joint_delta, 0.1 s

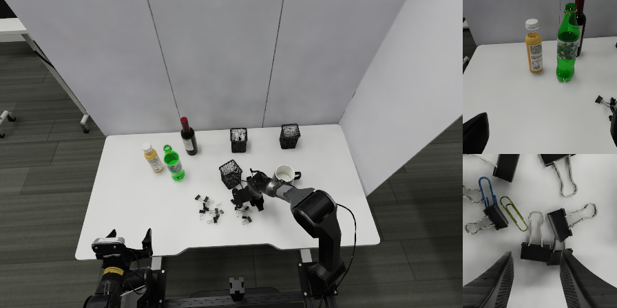R joints 37 115 -65 -9 39 -64, 310 -96 27, 13 3 -99, 95 27 14, 38. L joints 4 -1 -29 -4 60 5, 114 299 269, 89 1 -46, -1 -100 -4, 99. Camera -95 -14 1040, 53 0 -85, -3 -100 -2

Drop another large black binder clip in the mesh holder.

R499510505497481509501
